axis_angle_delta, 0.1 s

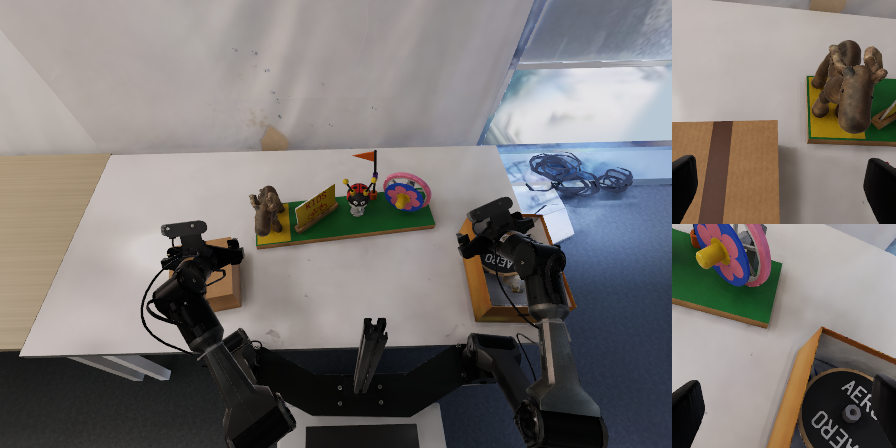R 241 -287 272, 72 6 -69, 32 -91 26, 98. L 194 335 285, 76 11 -64, 14 -99 -1, 97. Camera -196 46 966, 55 1 -84, 0 -100 -1

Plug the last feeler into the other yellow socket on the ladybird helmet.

right position: -2.5 -2.2 0.6; rotation: 0.60 -0.11 -0.79 17.5; gripper: 9.8
left position: 0.0 0.0 0.0; gripper: 9.8
